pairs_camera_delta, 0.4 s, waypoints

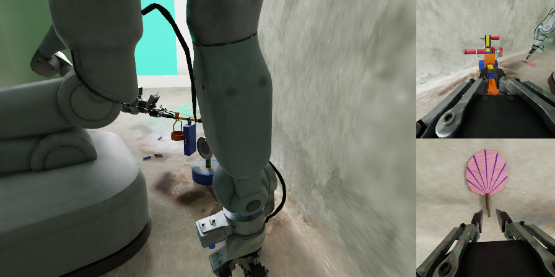R 104 345 505, 17 90 41, -31 -35 89, 31. L -163 -103 1044, 88 32 -34, -44 32 -84, 12. Camera 558, 0 -93 -36

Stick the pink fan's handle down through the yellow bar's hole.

R: position x=+0 y=+4 z=-1 rotation rx=-0.2 ry=+0.1 rz=+0.0 grip=+1 | L: position x=+0 y=+0 z=+0 rotation rx=+0.0 ry=+0.1 rz=+0.0 grip=-12
